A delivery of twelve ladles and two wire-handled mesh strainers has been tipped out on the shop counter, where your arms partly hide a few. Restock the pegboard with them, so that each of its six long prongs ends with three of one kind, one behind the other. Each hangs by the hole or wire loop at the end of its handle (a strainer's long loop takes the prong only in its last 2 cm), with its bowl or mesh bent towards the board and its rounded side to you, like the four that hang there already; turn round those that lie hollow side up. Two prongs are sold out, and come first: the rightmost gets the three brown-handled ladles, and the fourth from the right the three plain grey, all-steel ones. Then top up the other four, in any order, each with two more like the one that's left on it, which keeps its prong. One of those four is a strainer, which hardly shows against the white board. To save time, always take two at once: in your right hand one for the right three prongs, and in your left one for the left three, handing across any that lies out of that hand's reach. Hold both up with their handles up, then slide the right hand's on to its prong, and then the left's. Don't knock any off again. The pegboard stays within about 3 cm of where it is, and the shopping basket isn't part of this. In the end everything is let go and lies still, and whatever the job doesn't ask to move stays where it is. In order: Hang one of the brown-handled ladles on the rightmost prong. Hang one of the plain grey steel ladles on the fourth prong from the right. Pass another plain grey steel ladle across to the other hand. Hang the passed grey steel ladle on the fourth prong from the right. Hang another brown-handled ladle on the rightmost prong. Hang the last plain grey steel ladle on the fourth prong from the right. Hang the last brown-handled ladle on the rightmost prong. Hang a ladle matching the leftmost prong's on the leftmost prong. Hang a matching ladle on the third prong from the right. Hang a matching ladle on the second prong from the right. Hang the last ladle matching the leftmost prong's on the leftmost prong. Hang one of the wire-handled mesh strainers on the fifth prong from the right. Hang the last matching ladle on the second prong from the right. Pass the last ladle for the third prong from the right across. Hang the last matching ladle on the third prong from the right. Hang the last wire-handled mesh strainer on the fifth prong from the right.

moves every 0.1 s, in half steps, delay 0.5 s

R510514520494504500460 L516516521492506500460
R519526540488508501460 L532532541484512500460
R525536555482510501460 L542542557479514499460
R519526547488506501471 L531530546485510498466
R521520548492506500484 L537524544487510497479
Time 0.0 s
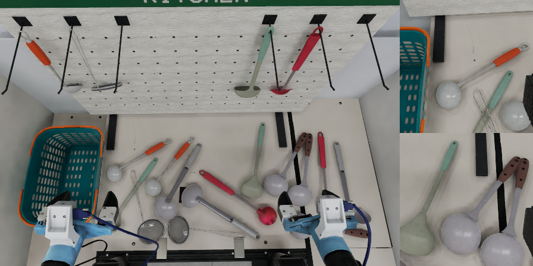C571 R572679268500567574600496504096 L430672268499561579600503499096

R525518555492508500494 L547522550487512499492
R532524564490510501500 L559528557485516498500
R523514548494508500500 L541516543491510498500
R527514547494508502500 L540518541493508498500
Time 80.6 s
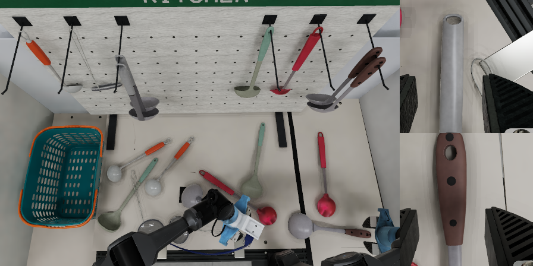C571 R645740239505600500487501401043 L540740245541587474449498414041

R500526506 L515520500
R499526504 L515516500
R499524504 L515512500
R499522504 L515512500
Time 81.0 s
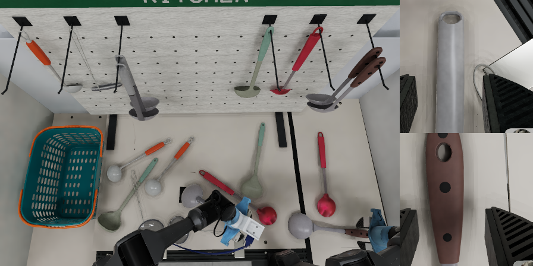C571 R645747239503600499487499401043 L542747244541587473448499415041

R499522504 L513512501
R499522504 L513512503
R499516504 L511508503
R497510505 L507504504
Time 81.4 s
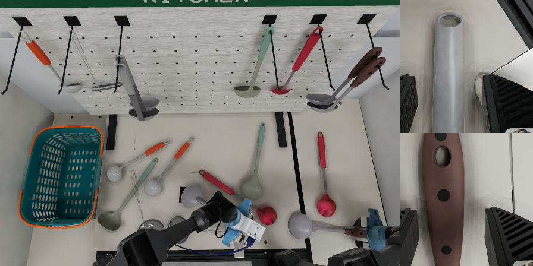C571 R645750239502600499488499401043 L544751243541587473448499415041

R497506505 L505504505
R497506503 L503504505
R497506503 L503504505
R497506505 L503504505
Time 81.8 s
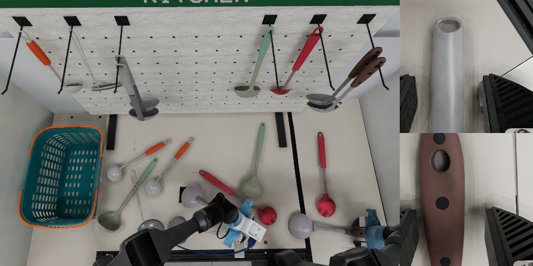C571 R645753239502600499488499401043 L545752243541587473448499415041

R499504504 L503504505
L502504506
L501502504
hold
hold
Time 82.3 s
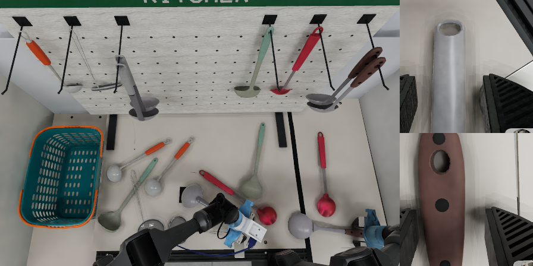C571 R645754239502600499488499401043 L546752243542587474448499414041

hold
hold
hold
hold
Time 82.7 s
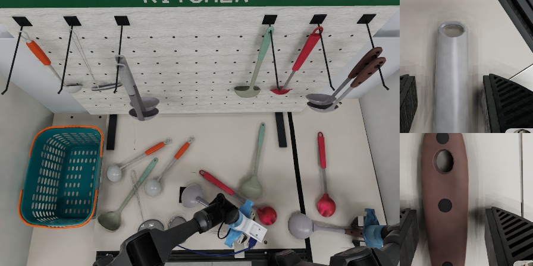C571 R645754240503600499488499401043 L546753243542587474448500414041

L499502502
hold
R498500501502502499460 L501502502500502500460
R498500501500502500460 L501502502500502500460
R500500500500500500471 L499502502500502500472
R500498500502500499483 L498500501500500500477
R500498500502500499483 L498500501500502500477
R500498500500500500483 L498500501500502500477
R498470501 L498472501
R498442501 L498442499
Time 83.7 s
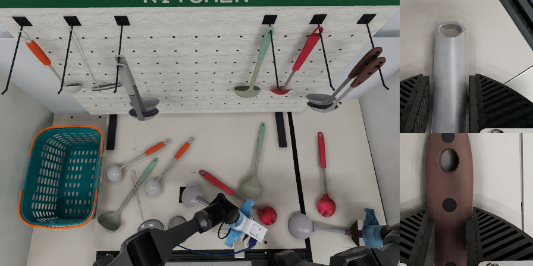C571 R645754240503600499488499401018 L546753243543587474448500414024

R500418500 L497418497
R500406500 L499398496
R498434499 L503412497499496496490
R496462499 L503436497498496494490
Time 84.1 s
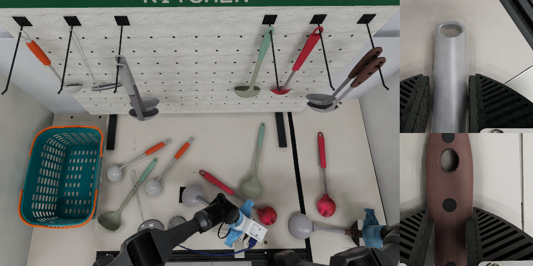C571 R645754240503600499488499401018 L546753243543587474448500415024

R495484497 L503458497499496496490
R498488499 L501466496
R499488498 L503466495
R499488498 L503466497498496494490
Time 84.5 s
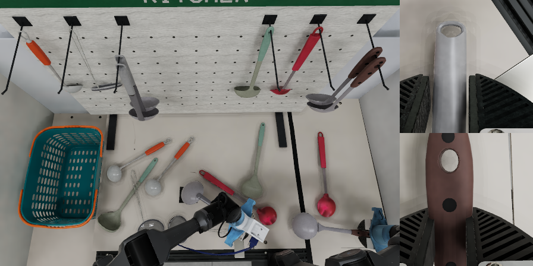C571 R645744240504600500488500401018 L545746244540588474446500416024

R500490500 L505470497
R500492500 L503480497
L503490497
L501496498
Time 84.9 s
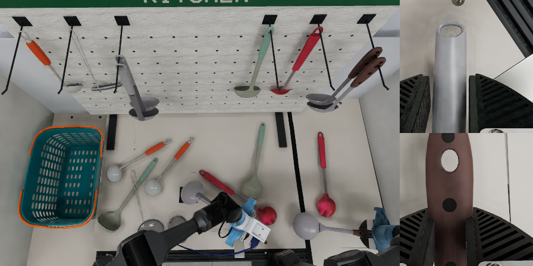C571 R645742240503600499488500401018 L545743244540588474447500415024

hold
hold
hold
hold
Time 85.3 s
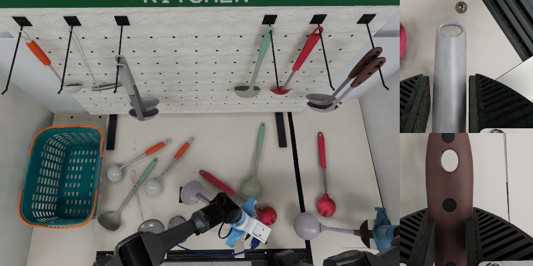C571 R645740240503600499488500401018 L546740244542587475448501415024

R495474518508490492490 L489472520506490490490
R487446537515480486490 L476446542509478481490
R481428551520474482490 L467428554514470475490
R474426557522472482490 L466424567517464471490
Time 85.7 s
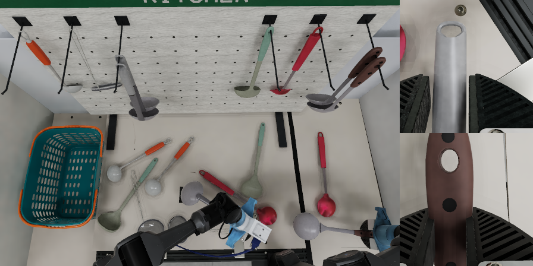C571 R645740240503600499489500401018 L546739244543587475448501415024

R474426559521470480490 L464426568517462471490
R476426558523470479490 L462430566515462471490
R476428558523470479490 L461432562515464471490
R476428558523470477490 L459432563517464471490
R476426558523470477490 L456430561517464471490
